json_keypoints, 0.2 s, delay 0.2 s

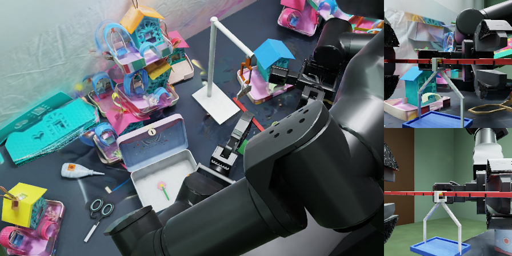R 123 -30 131, -37 93 0, 0 0 -100, 28. L 253 -2 130, 28 -96 -1, 0 1 -100, 4. Camera -22 469 1084, 33 -33 -89, -70 -71 0
{"right": {"points": [167.0, -141.2, 131.1, 123.1, -29.6, 155.3, 122.9, -29.5, 107.6]}, "left": {"points": [219.3, 112.9, 130.6, 253.0, -2.2, 117.7, 253.1, -2.4, 141.7]}}

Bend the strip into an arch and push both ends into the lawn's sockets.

{"right": {"points": [163.9, -130.4, 130.4, 120.1, -18.8, 154.6, 120.0, -18.7, 107.0]}, "left": {"points": [219.3, 112.9, 130.9, 253.1, -2.2, 120.6, 253.1, -2.3, 140.6]}}
